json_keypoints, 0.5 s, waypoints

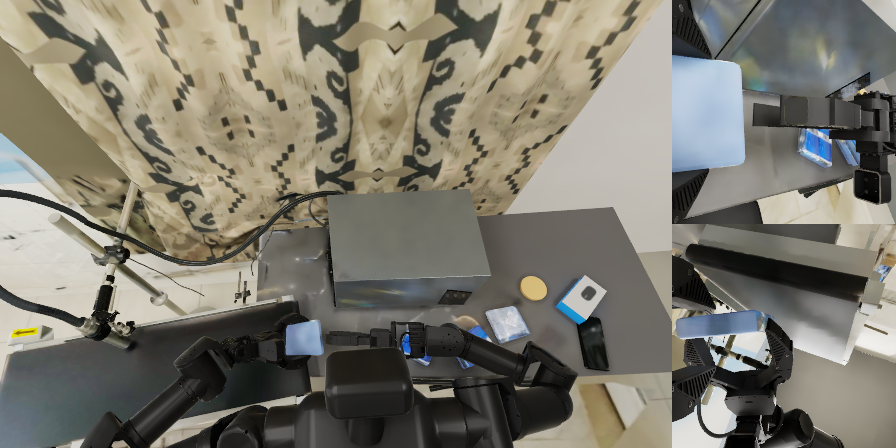R 241 63 190, 15 98 -14, -33 18 93, 55. L 254 125 159, 27 -74 -62, -91 1 -41, 99. Camera 6 36 1298, 49 -1 -87, -7 -100 -2
{"right": {"points": [223.6, -54.6, 206.6, 253.4, 56.1, 154.8, 228.9, 69.8, 224.7]}, "left": {"points": [221.3, 213.4, 233.7, 199.8, 125.4, 135.2, 308.0, 124.5, 183.8]}}

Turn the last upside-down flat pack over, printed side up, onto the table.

{"right": {"points": [232.4, -56.2, 202.7, 259.5, 51.8, 144.1, 228.9, 69.3, 211.1]}, "left": {"points": [221.1, 213.3, 233.9, 205.9, 125.2, 138.2, 301.6, 124.5, 181.2]}}
